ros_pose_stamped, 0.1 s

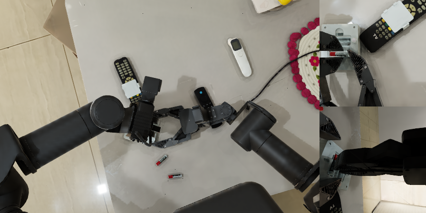R 323 53 38, 5 96 -28, 100 -5 0, 72. L 329 62 52, 4 -3 -100, -49 -87 0, 13. Camera 191 57 1063, 19 -5 -98, -28 -96 0
right_pose: {position: {x: 0.3230, y: 0.0533, z: 0.0384}, orientation: {x: -0.580, y: -0.550, z: -0.434, w: 0.416}}
right_gripper: {position: 0.0725}
left_pose: {position: {x: 0.3295, y: 0.0620, z: 0.0521}, orientation: {x: 0.967, y: -0.252, z: 0.025, w: 0.008}}
left_gripper: {position: 0.0131}

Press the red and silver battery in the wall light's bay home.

right_pose: {position: {x: 0.3215, y: 0.0518, z: 0.0338}, orientation: {x: -0.584, y: -0.551, z: -0.428, w: 0.415}}
right_gripper: {position: 0.0718}
left_pose: {position: {x: 0.3367, y: 0.0649, z: 0.0545}, orientation: {x: 0.968, y: -0.252, z: 0.012, w: 0.002}}
left_gripper: {position: 0.0000}
